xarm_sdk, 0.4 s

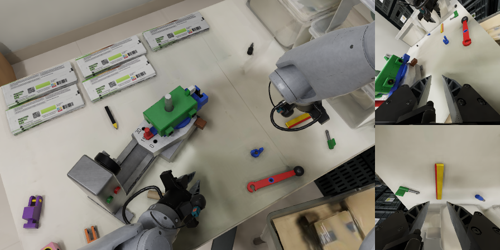R 347 -480 61, -1 -50 -86, 100 -1 0, 37. L 321 -101 59, 47 -70 -54, -80 -8 -60, 22. Camera 117 23 809, 41 -21 -89, -47 -89 0
right.set_servo_cartesian([347.5, -479.5, 60.8, -179.8, 30.1, 89.6])
right.set_gripper_position(381)
left.set_servo_cartesian([321.2, -100.6, 59.1, -132.2, -36.4, -117.8])
left.set_gripper_position(230)

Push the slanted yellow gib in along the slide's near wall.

right.set_servo_cartesian([349.0, -487.3, 38.5, -180.0, 30.3, 90.1])
right.set_gripper_position(400)
left.set_servo_cartesian([321.0, -100.8, 59.1, -132.2, -36.4, -118.0])
left.set_gripper_position(237)
